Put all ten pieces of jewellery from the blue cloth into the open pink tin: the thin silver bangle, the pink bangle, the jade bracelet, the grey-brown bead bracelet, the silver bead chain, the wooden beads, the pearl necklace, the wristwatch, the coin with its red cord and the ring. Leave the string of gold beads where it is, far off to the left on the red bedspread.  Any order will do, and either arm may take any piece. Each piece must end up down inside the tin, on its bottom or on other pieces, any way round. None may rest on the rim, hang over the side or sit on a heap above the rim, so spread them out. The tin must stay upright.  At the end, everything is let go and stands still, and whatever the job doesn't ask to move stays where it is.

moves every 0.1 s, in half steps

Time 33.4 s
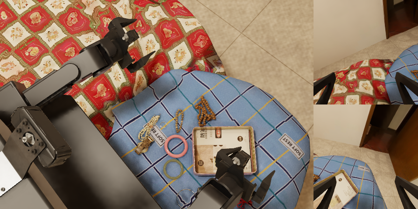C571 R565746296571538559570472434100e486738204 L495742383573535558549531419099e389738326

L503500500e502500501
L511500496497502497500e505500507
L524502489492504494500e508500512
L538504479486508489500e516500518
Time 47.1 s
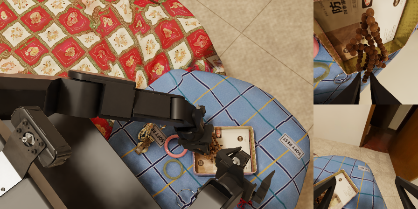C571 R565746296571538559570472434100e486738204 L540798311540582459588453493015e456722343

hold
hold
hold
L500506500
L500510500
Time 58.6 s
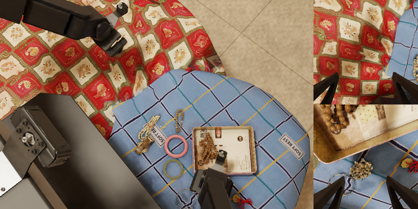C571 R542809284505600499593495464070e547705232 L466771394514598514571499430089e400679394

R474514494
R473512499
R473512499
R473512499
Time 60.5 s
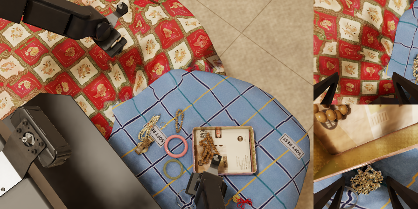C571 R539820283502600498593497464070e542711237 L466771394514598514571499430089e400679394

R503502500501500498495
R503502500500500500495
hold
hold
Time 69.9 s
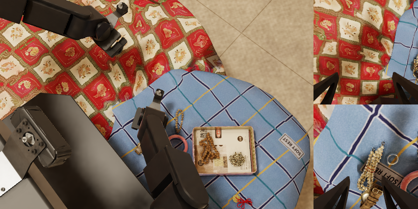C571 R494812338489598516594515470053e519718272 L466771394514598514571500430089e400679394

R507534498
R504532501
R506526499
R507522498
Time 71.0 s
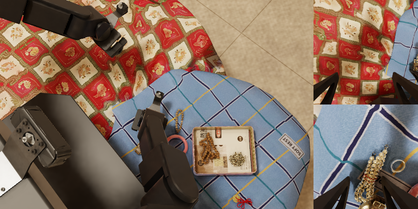C571 R493817338489598516594515470053e514719275 L466771394514598514571500430089e400679394

R505504497500500500460
R505504497500500500460
R507504495498500499461
R505504497498500499476
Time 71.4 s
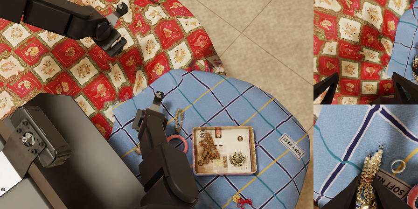C571 R493817338489598516594516470025e514719275 L466771394514598514571500430089e400679394

R505504497498500499476
R507504498498500499476
R505504497
R507504495
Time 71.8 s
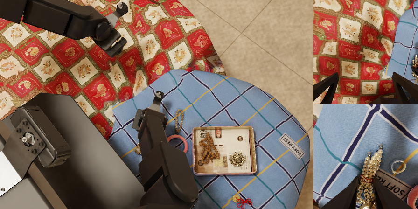C571 R493817339489598516594516470025e515719274 L466771394514598514571500430089e400679394

R507504495
R507504495
R507504495
R507504495
R507504495
R507504495
R515470494
R522436492
R541400500507504498490
R572382509510510490490
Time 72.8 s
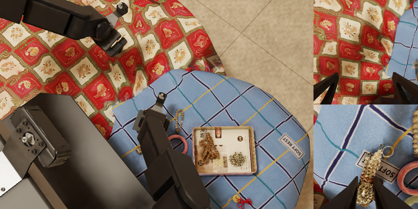C571 R495811334490599512593514465025e520719270 L466771394514598514571500430089e400679394

R601412509513516490490
R608452502514520488490
R635484482508528483490
R655490473507532482490
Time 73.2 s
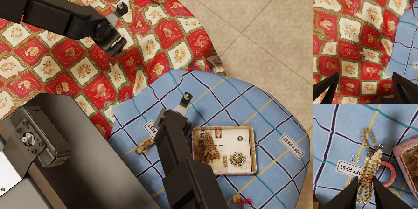C571 R516801332501598520587509451025e531715260 L466771394514598514571500430089e400679394

R664488475507534482490
R668486476507536482490
R666490479508534481490
R658498478505534481490
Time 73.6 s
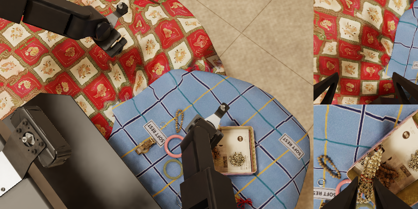C571 R543802327516596522574503433025e535713255 L466771394514598514571500430089e400679394

R633508481503530484490
R614512489504524485490
R577516500503516490490
R547518509502510494490
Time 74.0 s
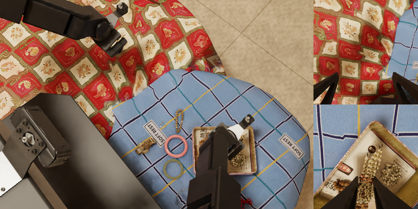C571 R560808322526594520564499423025e535713256 L466771394514598514571500430089e400679394

R526516513
R521518506
R519516502
R517518498
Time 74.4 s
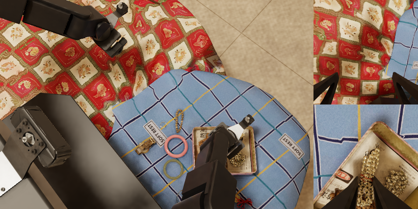C571 R561813324527594521563499423024e531714262 L466771394514598514571500430089e400679394

R517514498
R513508503
R509502508
R511498509
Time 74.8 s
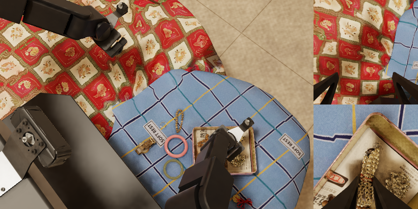C571 R562816323527594520563498422024e529714266 L466771394514598514571500430089e400679394

R511494509
R511492509
R511488512
R511488512
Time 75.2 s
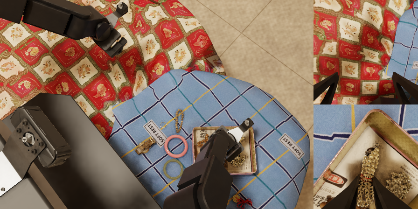C571 R562817322527594520563498422024e528714267 L466771394514598514571500430089e400679394

R511488512
R510488510
R510488510503500500514
R510488510503500500512
R509490508501500498511
R505496504
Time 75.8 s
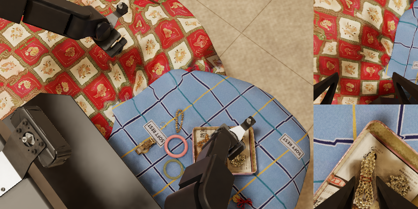C571 R563816324528594521562499422034e529713266 L466771394514598514571500430089e400679394

hold
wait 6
R484478500499492502500
R470454502497486503500
R433434523503466505500
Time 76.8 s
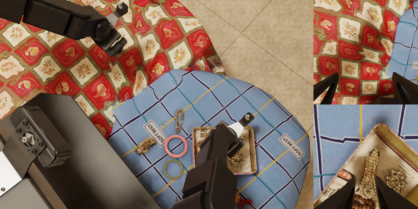C571 R560810324525595520566498425034e532713262 L466771394514598514571500430089e400679394

R406430527499456507500
R363452546498446512506
R350474556500442510506
R351488552497442510500
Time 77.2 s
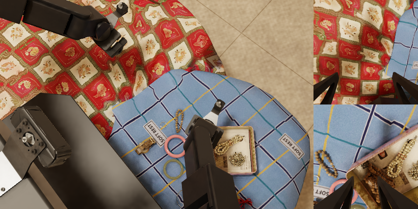C571 R536804330511597522587501451039e535712259 L466771394514598514571500430089e400679394

R353492546494442511500
R373512537497448507500
R391530530498454506500
R428544514495470503500
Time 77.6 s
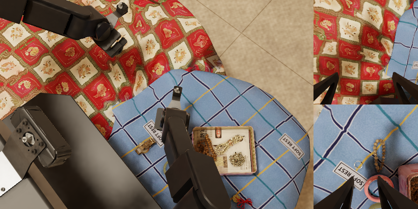C571 R511806339496597522599508485039e529712268 L466771394514598514571500430089e400679394

R456550501493482499500
R486538489494494498500
R493528479
R493516479
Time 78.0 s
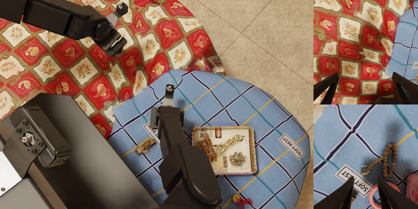C571 R508809341496598520599506490039e525713273 L466771394514598514571500430089e400679394

R493514484
R491514482
R493512487
R496506492
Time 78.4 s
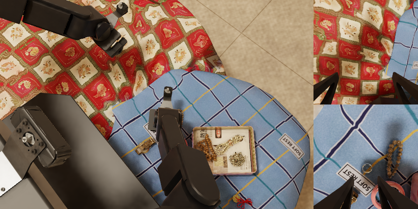C571 R507811339495598519599507490039e524714272 L466771394514598514571500430089e400679394

hold
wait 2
R500504500
R502506501
R502514501498500499500
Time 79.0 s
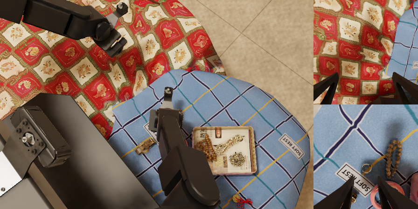C571 R507811339495598520599507490039e524714272 L466771394514598514571500430089e400679394

R504520501
R495524506
R491522508
R492522507
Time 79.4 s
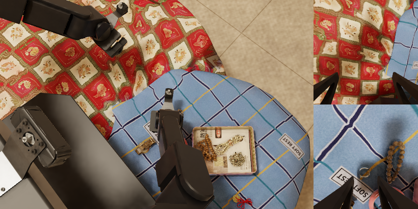C571 R508815339495598519599506491039e521714275 L466771394514598514571500430089e400679394

R495522503
R497520503
R496516505
R496510505
